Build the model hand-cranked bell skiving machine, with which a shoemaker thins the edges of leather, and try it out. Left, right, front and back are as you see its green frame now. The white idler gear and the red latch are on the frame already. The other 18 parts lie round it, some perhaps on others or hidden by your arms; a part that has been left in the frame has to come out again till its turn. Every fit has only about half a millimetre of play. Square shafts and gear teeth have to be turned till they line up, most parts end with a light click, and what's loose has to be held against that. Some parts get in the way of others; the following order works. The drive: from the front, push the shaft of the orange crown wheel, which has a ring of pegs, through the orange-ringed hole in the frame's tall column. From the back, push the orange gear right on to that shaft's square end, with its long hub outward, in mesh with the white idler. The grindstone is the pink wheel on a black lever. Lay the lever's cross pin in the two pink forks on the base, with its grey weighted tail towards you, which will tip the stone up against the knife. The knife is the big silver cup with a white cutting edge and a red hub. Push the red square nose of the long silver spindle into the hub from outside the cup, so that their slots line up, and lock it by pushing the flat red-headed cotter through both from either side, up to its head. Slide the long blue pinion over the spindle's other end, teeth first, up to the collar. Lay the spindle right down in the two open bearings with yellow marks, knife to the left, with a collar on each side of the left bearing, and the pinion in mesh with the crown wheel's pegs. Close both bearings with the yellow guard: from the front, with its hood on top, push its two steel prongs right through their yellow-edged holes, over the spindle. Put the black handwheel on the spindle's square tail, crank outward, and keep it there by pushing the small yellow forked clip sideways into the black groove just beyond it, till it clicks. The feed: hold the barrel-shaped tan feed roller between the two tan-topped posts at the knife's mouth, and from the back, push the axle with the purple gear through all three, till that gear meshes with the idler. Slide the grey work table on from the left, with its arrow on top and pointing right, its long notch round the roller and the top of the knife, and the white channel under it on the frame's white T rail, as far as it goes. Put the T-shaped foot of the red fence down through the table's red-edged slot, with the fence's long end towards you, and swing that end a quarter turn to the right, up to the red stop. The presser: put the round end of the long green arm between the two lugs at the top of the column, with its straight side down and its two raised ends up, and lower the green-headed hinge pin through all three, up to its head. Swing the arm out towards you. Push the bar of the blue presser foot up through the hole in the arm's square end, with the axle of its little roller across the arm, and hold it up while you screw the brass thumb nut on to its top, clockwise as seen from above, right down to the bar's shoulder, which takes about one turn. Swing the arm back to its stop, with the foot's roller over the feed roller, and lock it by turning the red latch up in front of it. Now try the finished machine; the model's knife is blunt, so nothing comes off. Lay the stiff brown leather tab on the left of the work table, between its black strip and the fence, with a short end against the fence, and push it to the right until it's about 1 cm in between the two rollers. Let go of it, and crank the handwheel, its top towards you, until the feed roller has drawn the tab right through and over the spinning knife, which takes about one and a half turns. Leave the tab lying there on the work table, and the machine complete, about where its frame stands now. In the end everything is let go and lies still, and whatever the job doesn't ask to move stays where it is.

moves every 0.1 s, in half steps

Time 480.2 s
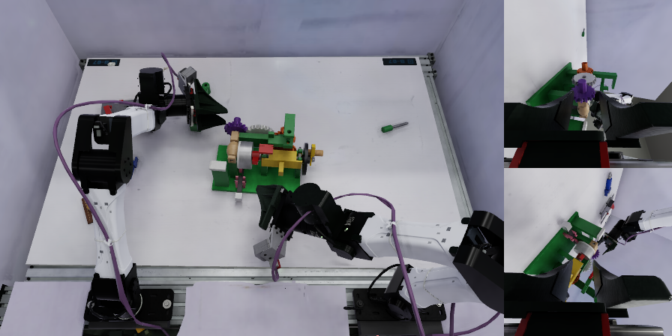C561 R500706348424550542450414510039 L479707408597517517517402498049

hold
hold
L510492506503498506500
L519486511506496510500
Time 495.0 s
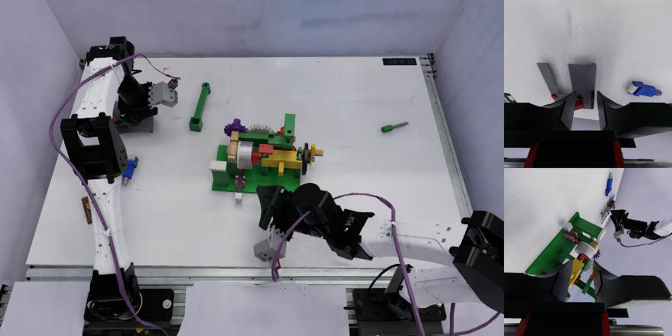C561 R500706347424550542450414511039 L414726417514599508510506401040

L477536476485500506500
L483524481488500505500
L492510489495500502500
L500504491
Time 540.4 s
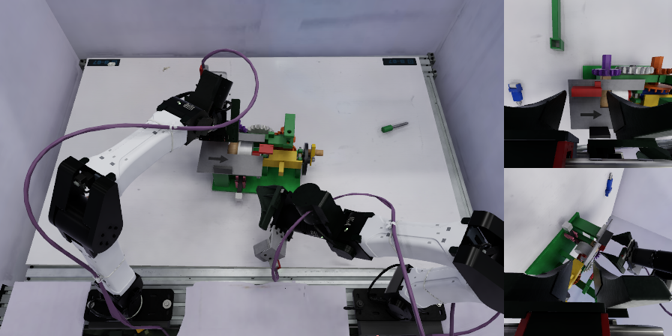C561 R500706347424550542449414511039 L473703390507580560600498490078

L504466493
L500450496
L497436498501500498500
L495444529503502499500
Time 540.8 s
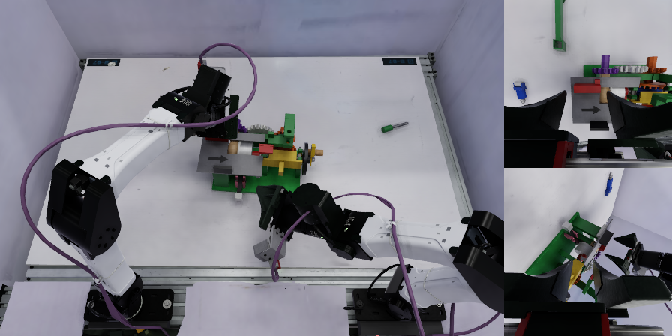C561 R500706347424550542449414511039 L473697390508579561600498490078

L493462558
L492484571502504501500
L487520584498506503489
L488544583495508504488
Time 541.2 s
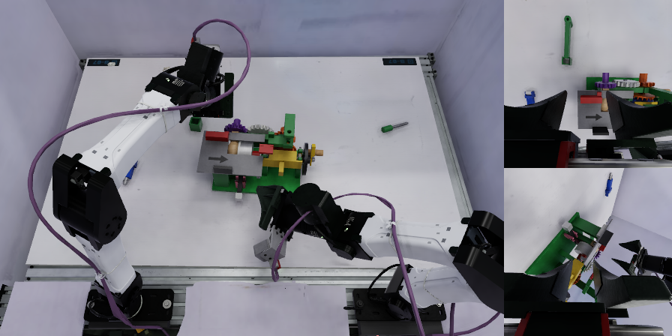C561 R500706347424550542449414511039 L470691401507576564600498491072

L491544589496510503491
L501528572500510500500
L500528573505510498490
L498536572508510498490
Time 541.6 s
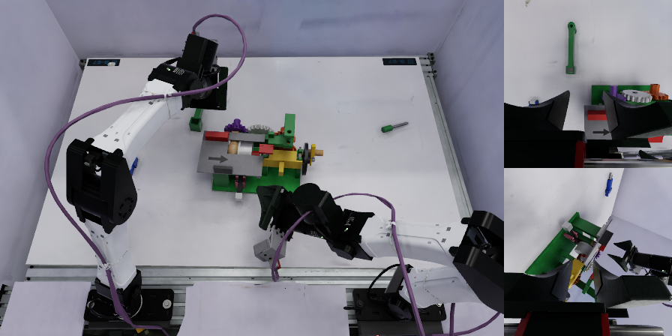C561 R500706347424550542449414511039 L468696410507577563599500489062

L495548587509508496492
L496542576506506497500
L496550573506506497491
L495552570509508496491
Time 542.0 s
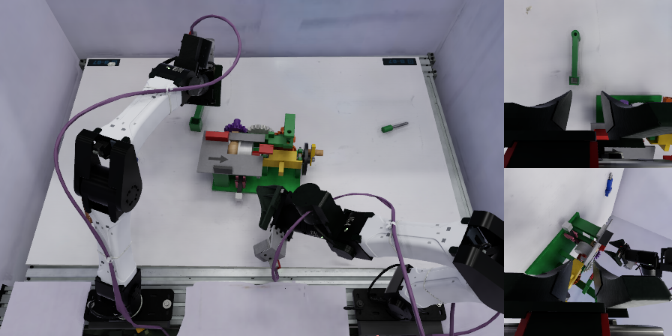C561 R500706347424550542449414511039 L464703419507577564599501488053

L493558578512510495493
L493552565509508496500
L488564562508506498500
L490566554507508499500
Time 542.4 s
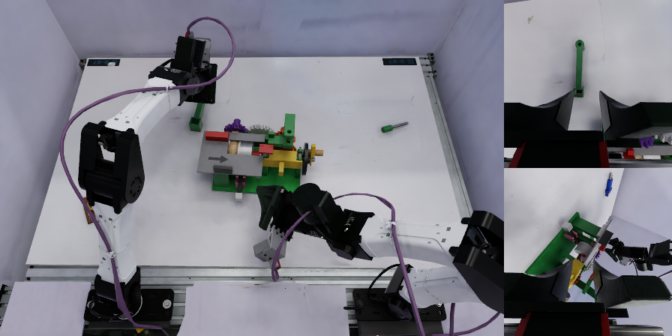C561 R500706347424550542449414511039 L461708427508574567599501487049

L490566554508508498500
L488572546505508498500
L492566535501506498500
L494562527501506498500
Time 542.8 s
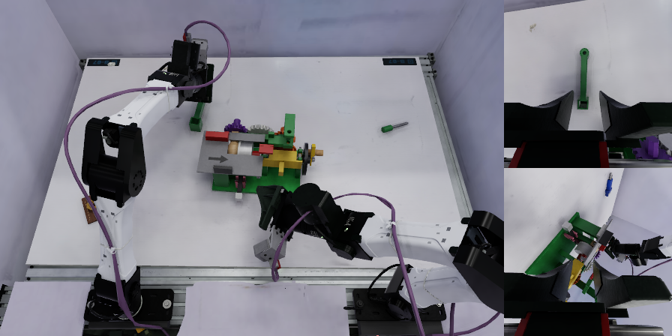C561 R500706347424550542449414511039 L458714432509572569599501486049

L499556522501506498500
L500552521501506498500
L497554517
L497556514
